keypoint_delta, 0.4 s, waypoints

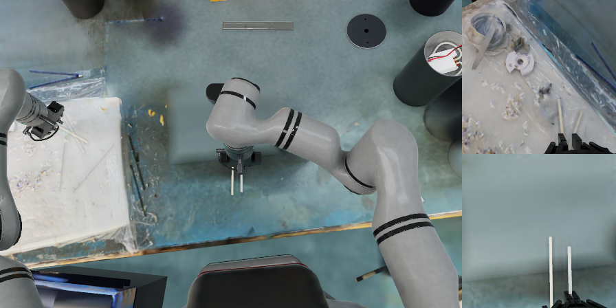R -21 810 174, 0 100 -5, 100 0 0, 3. L -464 798 277, -20 97 15, 52 -3 85, 15. Camera 840, -5 97 24, 100 6 0

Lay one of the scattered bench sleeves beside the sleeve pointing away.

R493501500504499500495499500 L493501503496499501498499500
